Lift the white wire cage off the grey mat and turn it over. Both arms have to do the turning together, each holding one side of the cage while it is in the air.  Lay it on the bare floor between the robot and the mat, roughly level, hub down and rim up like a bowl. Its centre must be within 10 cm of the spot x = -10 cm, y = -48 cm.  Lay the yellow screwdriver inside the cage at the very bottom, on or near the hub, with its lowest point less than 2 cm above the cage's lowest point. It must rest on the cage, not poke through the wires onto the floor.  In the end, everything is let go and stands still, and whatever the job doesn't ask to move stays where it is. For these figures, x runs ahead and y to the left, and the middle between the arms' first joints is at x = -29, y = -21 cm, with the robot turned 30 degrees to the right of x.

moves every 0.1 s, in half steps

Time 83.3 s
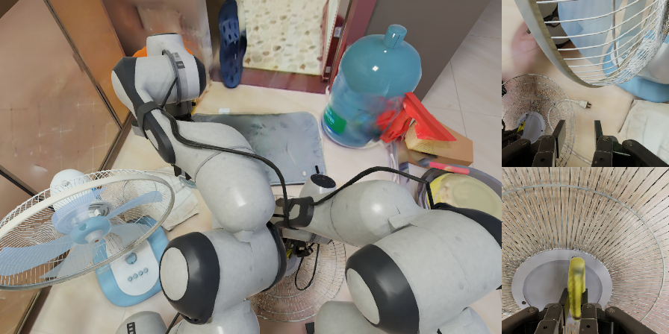C559 R527761317484594470567488427016e553600271 L449684350500587452414524544035e487621276

R481526519
R483524519
R483524519
R483522519500494502490
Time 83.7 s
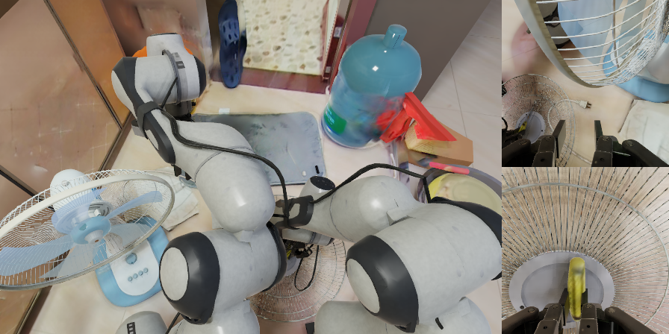C559 R527763316483594470567488427016e554601274 L449684350500587452414524544035e487621276

R484520522500494502490
R484516522500494500490
R484512524502494500490
R486510524502494500490
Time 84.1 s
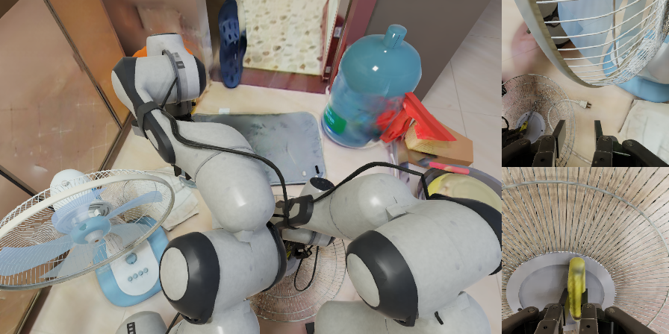C559 R527764316483594470567488427016e554601275 L449684350500587452414524544035e487621276

R486510524502494500490
R484510524502494500490
R485510520
R488508514
